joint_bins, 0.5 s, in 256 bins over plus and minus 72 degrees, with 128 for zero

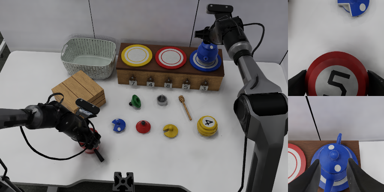R joints 12 117 -110 -12 44 15, 565 -229 244, 70 1 -72, 1 -100 0, 32. L joints -28 86 -34 3 25 -4, 237 165 68, 26 -15 -95, -50 -87 0, 70. Camera -205 -59 891, 61 5 -79, 9 -100 0

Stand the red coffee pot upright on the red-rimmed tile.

128 128 128 128 128 128 82 124 118 121 125 133 127 72
